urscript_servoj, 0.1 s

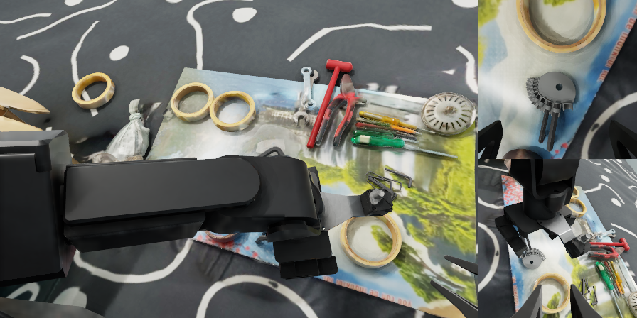R joints -11 52 40 -91 -7 32 -11, 356 -199 236, 39 79 -48, 91 -24 35, 22. L joints 39 -1 -80 54 36 -6 -56, 399 -63 91, 12 -14 -98, -91 -41 -6, 87. Camera 271 -80 554, 40 29 -87, 34 -93 -15
servoj([-0.1868, 0.8997, 0.7060, -1.5894, -0.1184, 0.5586, -0.2005]) # right
rq_move(198) # right
servoj([0.6809, -0.0186, -1.4031, 0.9379, 0.6312, -0.1119, -0.9770]) # left
rq_move(32) # left

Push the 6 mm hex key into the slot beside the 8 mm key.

rq_move(195) # right
servoj([0.6954, -0.0227, -1.3953, 0.9404, 0.6351, -0.1175, -0.9749]) # left
rq_move(30) # left
